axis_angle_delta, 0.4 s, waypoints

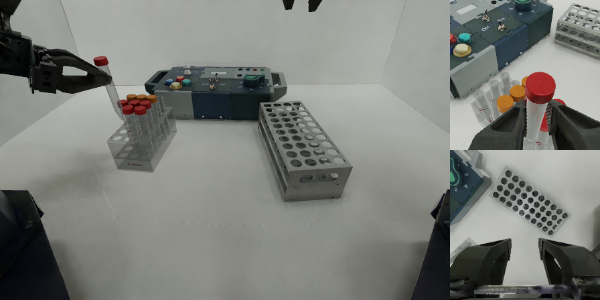R 277 -97 285, 0 1 -100, -77 -63 0, 34. L 273 226 181, 55 -73 -41, -80 -60 0, 15. Camera -117 8 313, 80 2 -60, 1 -100 -2

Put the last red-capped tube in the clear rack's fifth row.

right position: 0.1 -0.2 -0.5; rotation: -0.66 0.75 0.02 0.8; gripper: 3.3
left position: -0.5 0.3 -2.7; rotation: -0.02 0.95 0.32 1.8; gripper: 0.0
